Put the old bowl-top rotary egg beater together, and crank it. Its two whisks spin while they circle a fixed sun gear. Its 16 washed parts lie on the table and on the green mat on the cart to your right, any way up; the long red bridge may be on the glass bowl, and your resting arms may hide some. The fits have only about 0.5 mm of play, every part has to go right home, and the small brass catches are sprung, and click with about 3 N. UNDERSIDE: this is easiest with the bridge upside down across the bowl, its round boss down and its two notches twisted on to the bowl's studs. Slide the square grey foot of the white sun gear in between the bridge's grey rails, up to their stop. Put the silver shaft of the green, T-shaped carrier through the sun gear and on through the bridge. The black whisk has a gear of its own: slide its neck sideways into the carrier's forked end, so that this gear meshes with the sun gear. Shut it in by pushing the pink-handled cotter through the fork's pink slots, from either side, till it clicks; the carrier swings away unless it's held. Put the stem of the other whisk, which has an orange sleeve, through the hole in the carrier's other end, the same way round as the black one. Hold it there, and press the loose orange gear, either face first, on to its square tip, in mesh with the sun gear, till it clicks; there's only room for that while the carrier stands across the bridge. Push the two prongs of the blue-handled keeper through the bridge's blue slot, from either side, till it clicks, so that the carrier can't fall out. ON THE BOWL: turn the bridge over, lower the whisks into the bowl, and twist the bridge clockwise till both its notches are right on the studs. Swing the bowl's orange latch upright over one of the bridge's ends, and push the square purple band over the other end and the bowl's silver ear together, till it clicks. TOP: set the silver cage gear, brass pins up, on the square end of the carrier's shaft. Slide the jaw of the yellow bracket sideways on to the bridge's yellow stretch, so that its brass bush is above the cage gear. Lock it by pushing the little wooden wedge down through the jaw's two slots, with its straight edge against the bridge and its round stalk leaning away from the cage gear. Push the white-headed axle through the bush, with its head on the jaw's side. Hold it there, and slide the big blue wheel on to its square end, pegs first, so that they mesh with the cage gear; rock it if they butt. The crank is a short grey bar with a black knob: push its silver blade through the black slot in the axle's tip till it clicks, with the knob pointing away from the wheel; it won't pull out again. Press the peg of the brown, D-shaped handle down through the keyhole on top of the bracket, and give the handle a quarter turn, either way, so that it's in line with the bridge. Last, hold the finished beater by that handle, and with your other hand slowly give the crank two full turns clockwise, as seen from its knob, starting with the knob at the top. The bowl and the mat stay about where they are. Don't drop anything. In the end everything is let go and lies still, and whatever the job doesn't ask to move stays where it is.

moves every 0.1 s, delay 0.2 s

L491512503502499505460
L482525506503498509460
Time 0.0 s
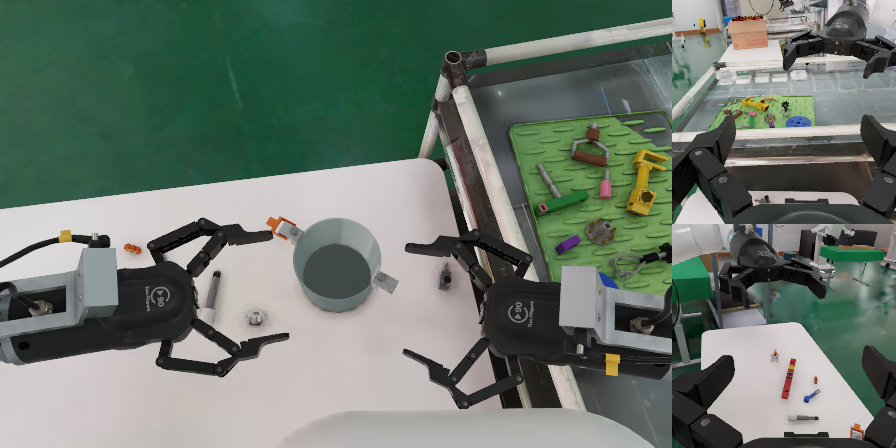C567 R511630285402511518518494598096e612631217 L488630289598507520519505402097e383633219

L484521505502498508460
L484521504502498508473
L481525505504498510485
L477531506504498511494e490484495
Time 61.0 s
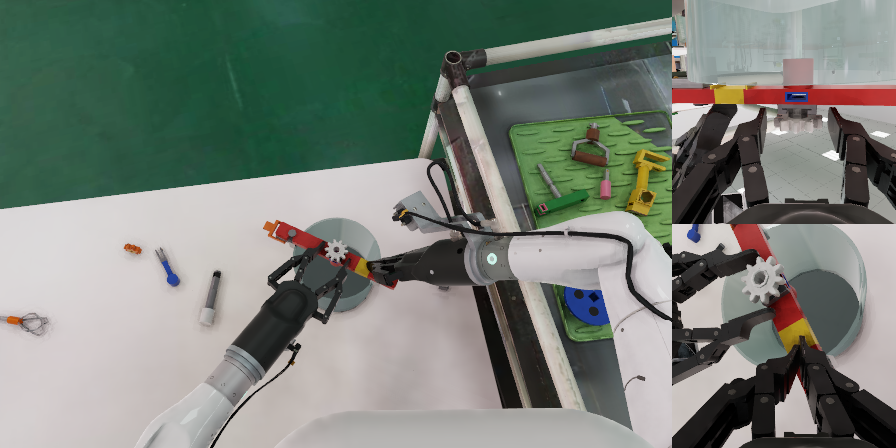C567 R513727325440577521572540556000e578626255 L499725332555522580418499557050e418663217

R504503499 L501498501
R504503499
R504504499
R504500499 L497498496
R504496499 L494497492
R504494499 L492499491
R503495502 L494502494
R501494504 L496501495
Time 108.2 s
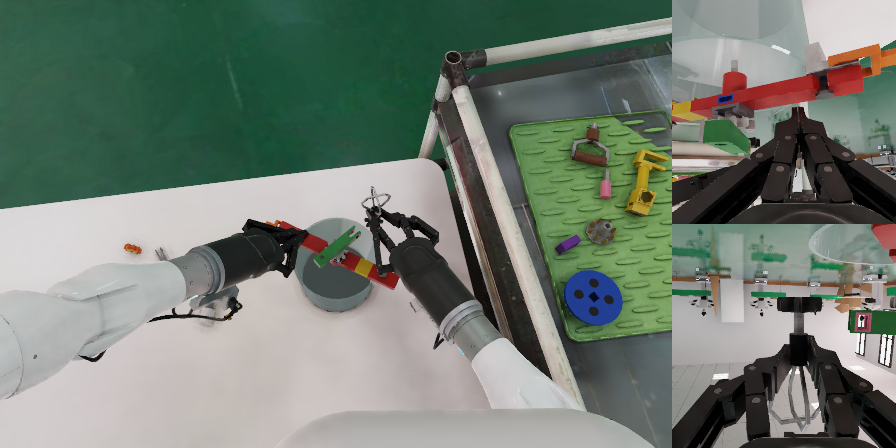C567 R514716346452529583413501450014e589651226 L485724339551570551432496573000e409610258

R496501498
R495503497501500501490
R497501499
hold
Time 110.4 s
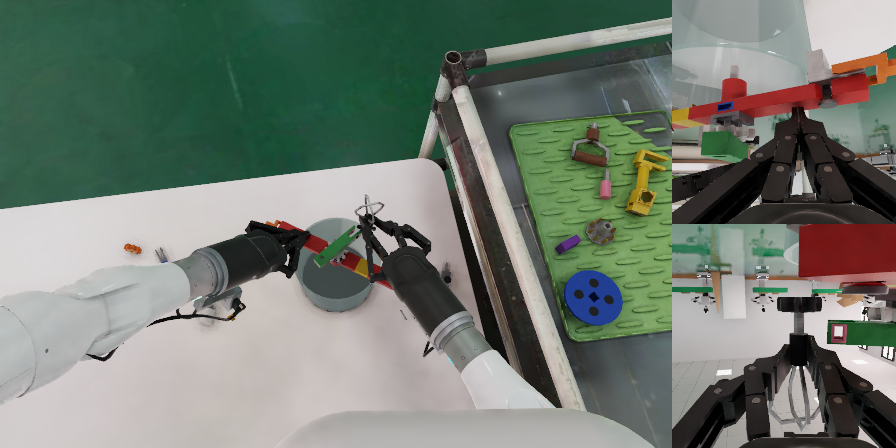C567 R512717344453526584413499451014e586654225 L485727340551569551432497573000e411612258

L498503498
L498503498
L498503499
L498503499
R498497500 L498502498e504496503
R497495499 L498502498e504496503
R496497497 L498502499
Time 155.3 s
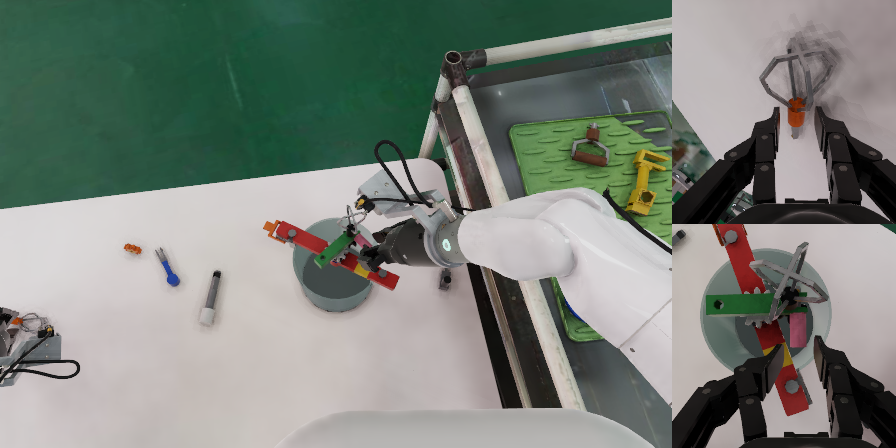C567 R513715332464588532574506567025e581611259 L344761309471582549492549413018e385635221

L499500499500500500486
L499500499500500500486
L499500499500500500486
L499499500
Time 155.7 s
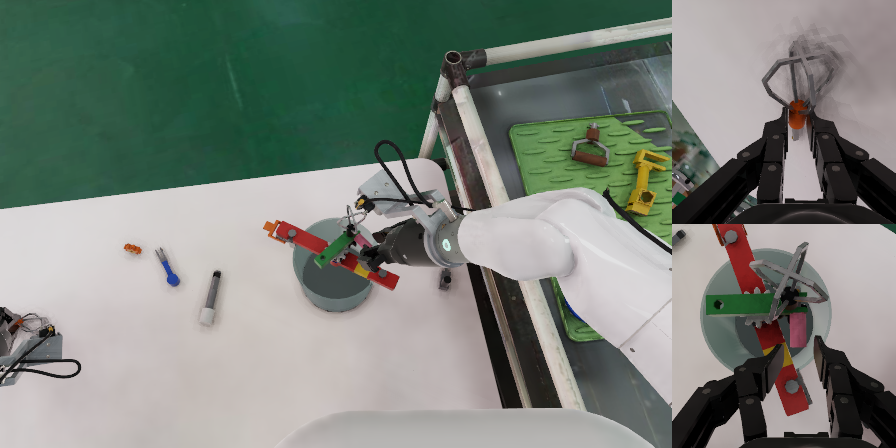C567 R513715332464588532574506567025e581611259 L344761309472582549492549413014e385635221

hold
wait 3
L501488500500500498490
L502475500501499495490
L506472502502498491490
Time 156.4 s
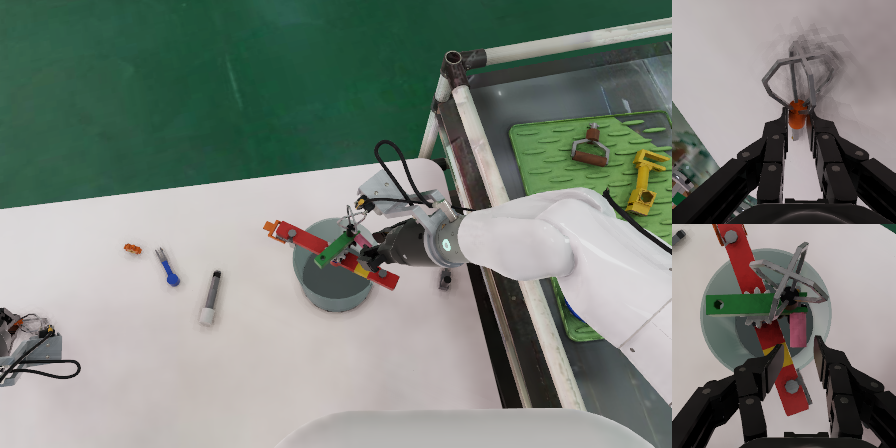C567 R513715332464588532574506567025e581611259 L345760308472583549492549413014e384634221

L508481502502498491490
L516482504503497487490
L515485505503498490490
L528480504503496486490
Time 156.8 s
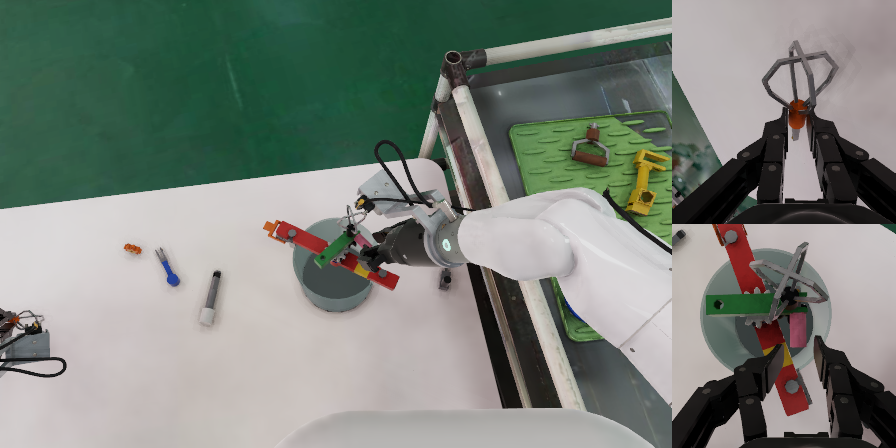C567 R513715332464588532574506567025e581611259 L348752309481584550496551414014e378625218

L543477502501498485490
L542476505501498487490
L534478506501499490490
L531480506501499492490
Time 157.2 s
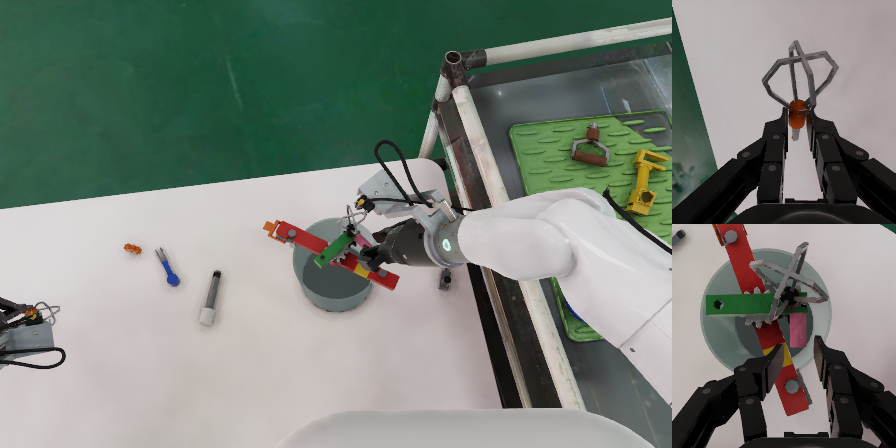C567 R513715332464588532574506567025e581611259 L361745310495585552509553415014e375621214

L519487504501499495490
L520488505501500496490
L526486504500499494490
L534482506500500493490
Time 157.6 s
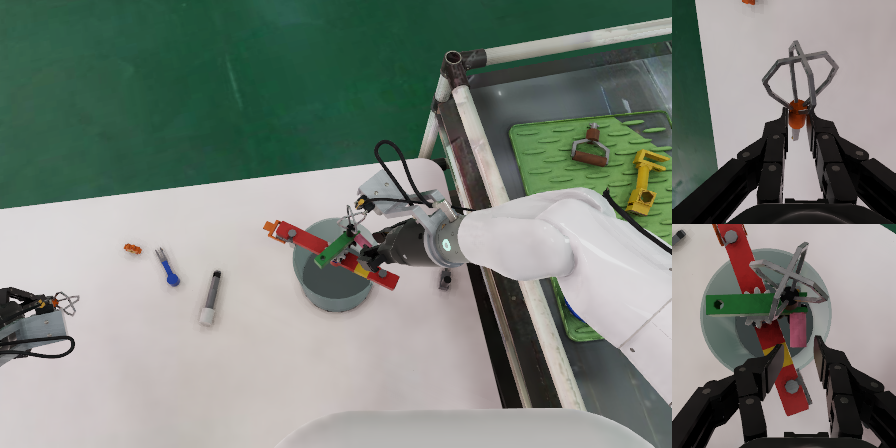C567 R513715332464588532574506567025e581611259 L372738312502585553515552416014e373617212

L519488504500500496490
L519490503500500496490
L526487503500500494490
L535483506501500493490
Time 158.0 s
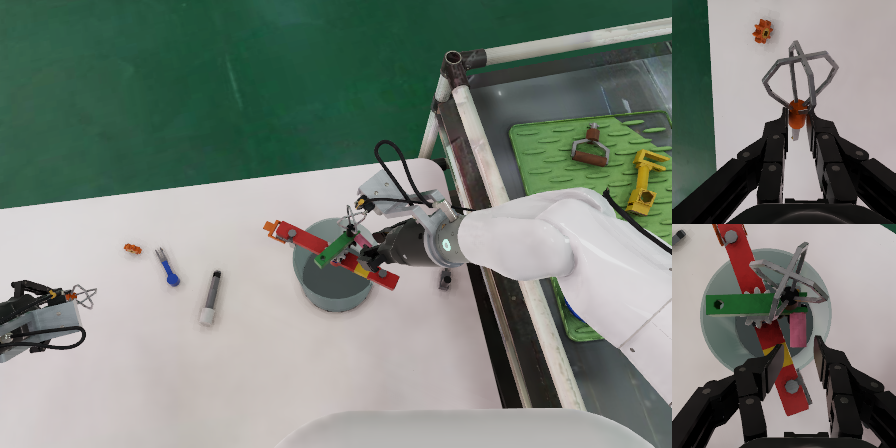C567 R513715332464588532574506567025e581611259 L382733313509584553520550416014e373615212

L520488505501499496490
L520488505501501497490
L526487505500500495490
L535483507500500493490
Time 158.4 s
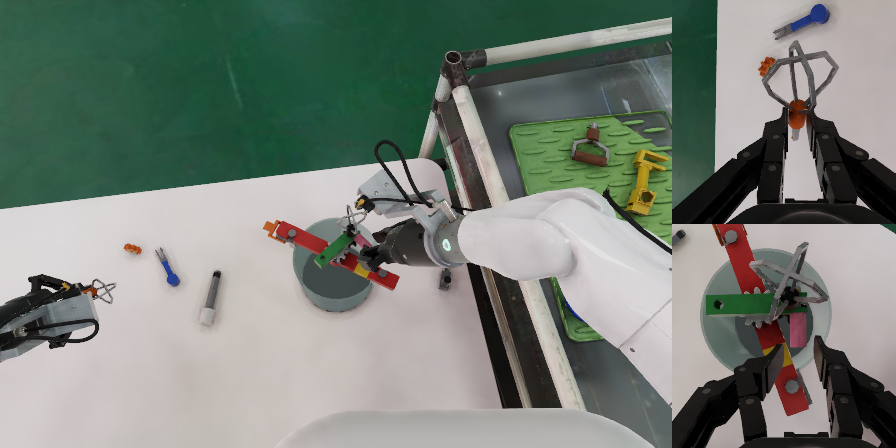C567 R513715332464588532574506567025e581611259 L393729314515583553524549416014e372613212

L522489505500500496490
L523489505500501495490
L529487505499501493490
L537483507499501491490
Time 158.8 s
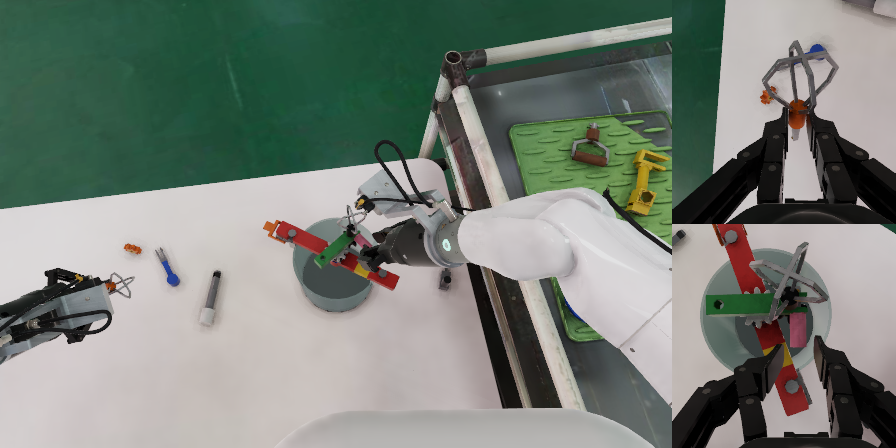C567 R513715332464588532574506567025e581611259 L402725315521583553527547416014e372612213

L523488506500500495490
L523489506499500495490
L529487506499501494490
L538483507499501492490
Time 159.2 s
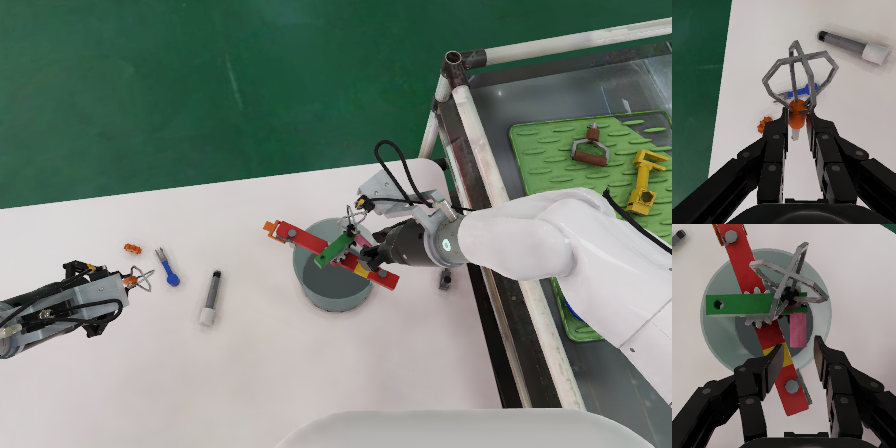C567 R513715332464588532574506567025e581611259 L413720317528581551530543415014e373613215

L524488505499501495490
L524488505499501495490
L529487506499500494490
L537483507499501492490
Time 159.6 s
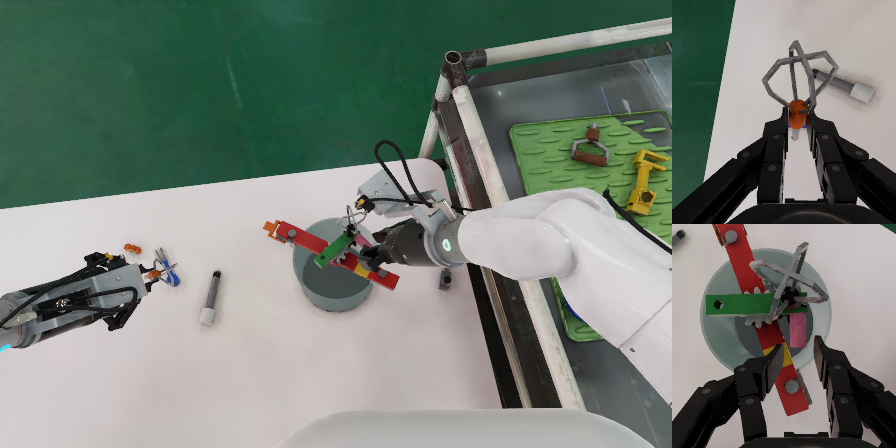C567 R513715332464588532574506567025e581611259 L423716318535580549532538414014e374613218

L525489505499501495490e505507507
L523489506499500495490
L529490504498500494490
L537488503498501493490
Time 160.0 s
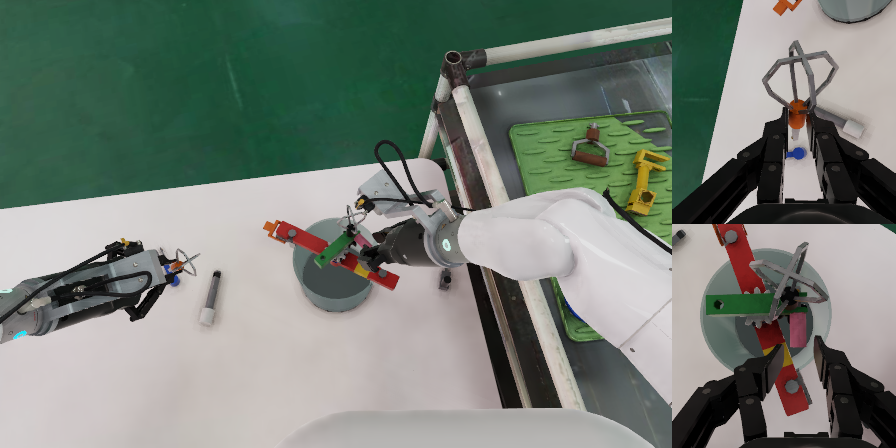C567 R513715332464588532574506567025e581611259 L435711321542577547535534413014e376614222

L524489505499501496490
L524489505499500495490
L530488505499500494490
L538485506499500493490
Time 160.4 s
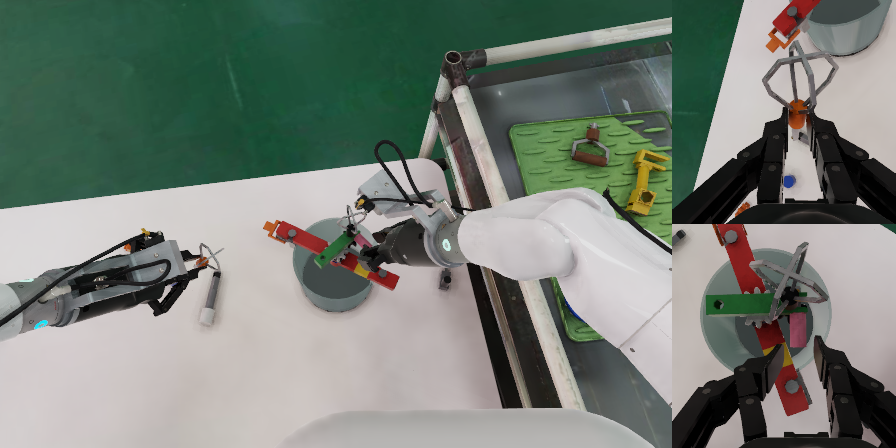C567 R513715332464588532574506567025e581611259 L446708321548576545537529412014e378616225

L525488506500500495490
L524489506500500495490
L529488506499499494490
L539485506498500493490
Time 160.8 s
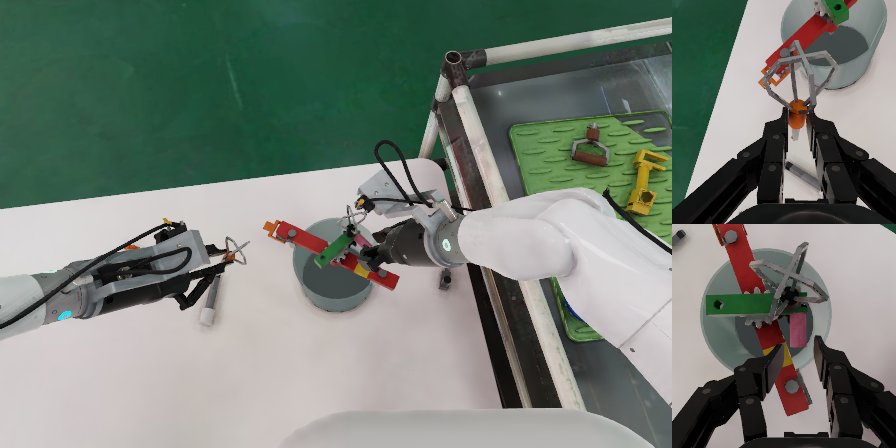C567 R513715332464588532574506567025e581611259 L456705322553573543538525411014e380617228

L525489506500500495490
L524491505499500495490
L529491505499499494490
L539488504498499492490
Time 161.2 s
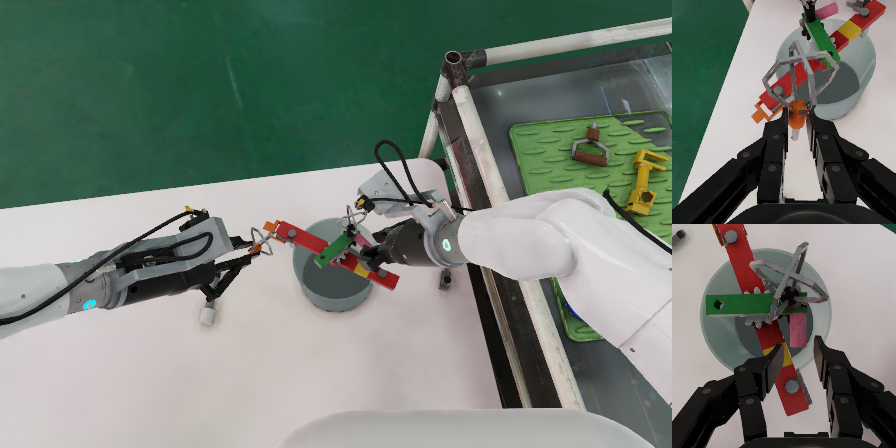C567 R513715332464588532574506567025e581611259 L467701324558569542541520411014e383618232

L525491504499499495490
L525494504499498493490
L530494506499497491490
L535494503498497491490
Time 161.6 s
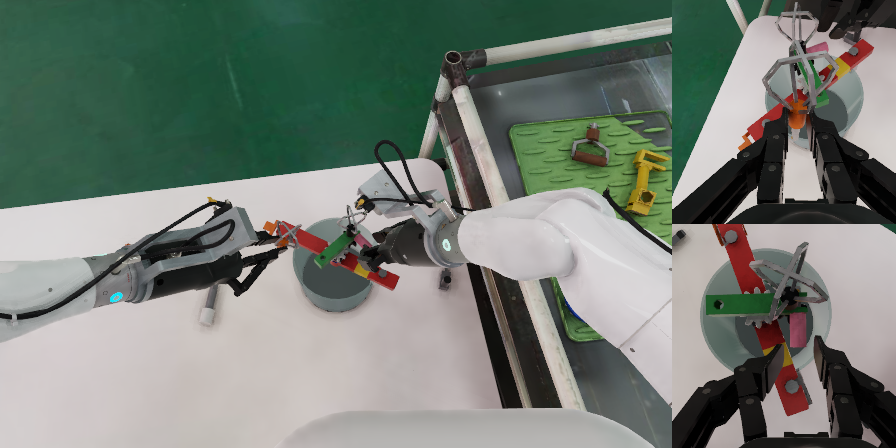C567 R513715332464588532574506567025e581611259 L478698325563565542543515411014e386620235

L523495503499498494490
L518500502497500491490e512521501
L517505501494501487490
L515505500494500488490
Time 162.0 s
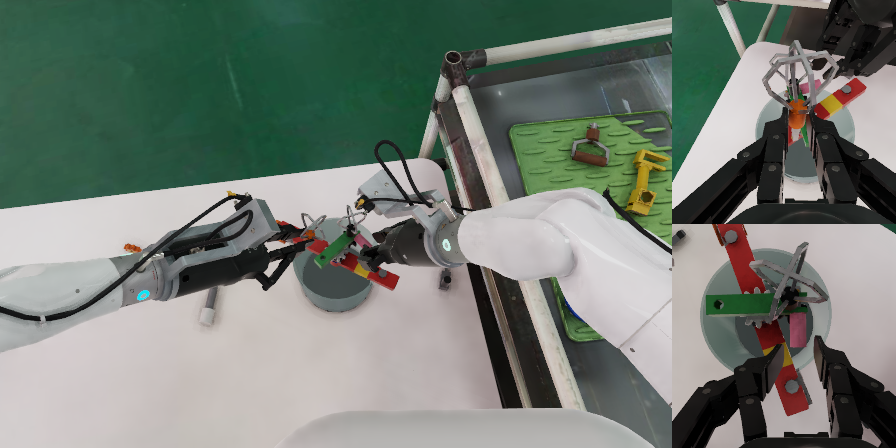C567 R513715332464588532574506567025e581611259 L488696327570558542547508412014e390625237

L511506498496500493490
L505508499498500497490
L502509499
L502508499
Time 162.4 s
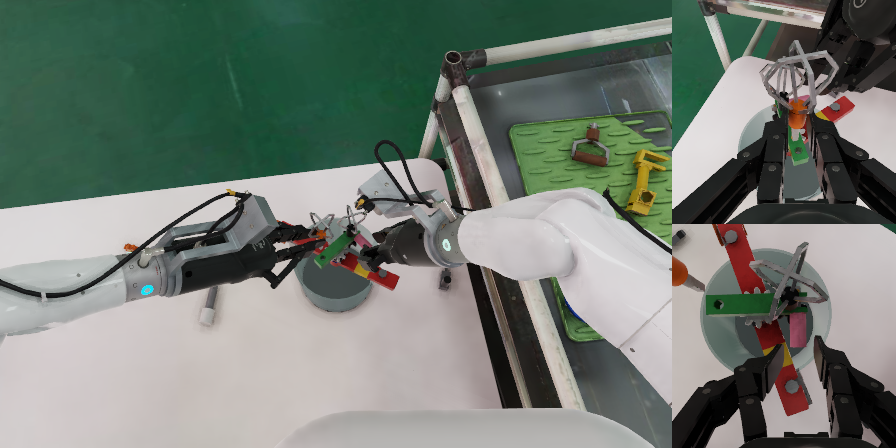C567 R513715332464588532574506567025e581611259 L492698328575553539546499411014e394632237

L502507499
L501507500
L501507500
L502505500
